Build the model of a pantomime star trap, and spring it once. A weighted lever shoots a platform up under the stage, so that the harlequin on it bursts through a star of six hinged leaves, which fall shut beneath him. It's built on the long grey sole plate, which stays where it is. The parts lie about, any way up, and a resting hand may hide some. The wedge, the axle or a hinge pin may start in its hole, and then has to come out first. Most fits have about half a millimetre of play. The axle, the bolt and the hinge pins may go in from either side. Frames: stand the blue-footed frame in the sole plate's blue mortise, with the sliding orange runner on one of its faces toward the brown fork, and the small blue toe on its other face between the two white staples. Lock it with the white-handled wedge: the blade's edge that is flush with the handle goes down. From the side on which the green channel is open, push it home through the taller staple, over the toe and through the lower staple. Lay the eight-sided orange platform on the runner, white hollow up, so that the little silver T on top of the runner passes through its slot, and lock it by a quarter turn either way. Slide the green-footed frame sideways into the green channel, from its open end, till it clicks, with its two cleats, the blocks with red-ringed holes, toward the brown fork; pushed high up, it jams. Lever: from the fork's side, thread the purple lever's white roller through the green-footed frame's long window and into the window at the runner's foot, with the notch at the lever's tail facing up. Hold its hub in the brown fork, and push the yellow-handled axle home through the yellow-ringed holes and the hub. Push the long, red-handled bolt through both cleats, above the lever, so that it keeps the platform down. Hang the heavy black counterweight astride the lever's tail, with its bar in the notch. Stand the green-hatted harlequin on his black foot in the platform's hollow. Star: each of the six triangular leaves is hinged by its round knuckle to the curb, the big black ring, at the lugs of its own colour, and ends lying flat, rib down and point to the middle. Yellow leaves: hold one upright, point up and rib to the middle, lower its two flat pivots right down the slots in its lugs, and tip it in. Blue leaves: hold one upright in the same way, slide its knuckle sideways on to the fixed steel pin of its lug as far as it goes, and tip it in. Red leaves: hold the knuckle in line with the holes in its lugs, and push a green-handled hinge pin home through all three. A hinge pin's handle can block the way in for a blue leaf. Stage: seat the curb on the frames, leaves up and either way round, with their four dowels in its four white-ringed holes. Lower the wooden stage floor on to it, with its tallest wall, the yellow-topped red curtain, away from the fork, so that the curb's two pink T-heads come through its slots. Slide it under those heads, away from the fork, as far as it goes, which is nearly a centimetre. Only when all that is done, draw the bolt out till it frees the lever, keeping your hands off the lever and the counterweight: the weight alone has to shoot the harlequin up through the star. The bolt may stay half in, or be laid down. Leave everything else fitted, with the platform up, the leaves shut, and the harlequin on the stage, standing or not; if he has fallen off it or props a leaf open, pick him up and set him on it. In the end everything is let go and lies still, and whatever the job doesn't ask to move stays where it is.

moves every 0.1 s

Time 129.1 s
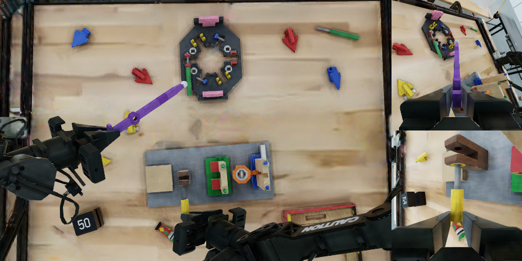C586 R486701216431569521571570506016 L457671261576555535565434462010

R500499495
R500500496
R500500496
R500500496
